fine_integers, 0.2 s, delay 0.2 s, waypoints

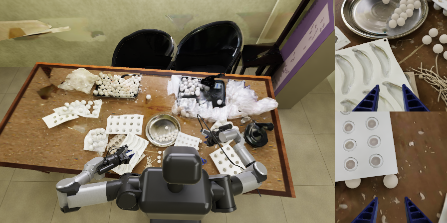R 393 -240 71, 21 46 -86, 91 -41 0, 36. L 276 298 135, 54 -58 -61, -73 -68 0, 31. Camera -90 9 1426, 48 3 -88, 1 -100 -2
39339,-24040,7131,-23424,-15089,-6386,3590,27617,29813,13485,23277,-10209,11483,3054

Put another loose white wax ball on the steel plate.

39156,-24290,6624,-23439,-15220,-6266,3628,27581,29740,13466,23287,-10213,11454,3028
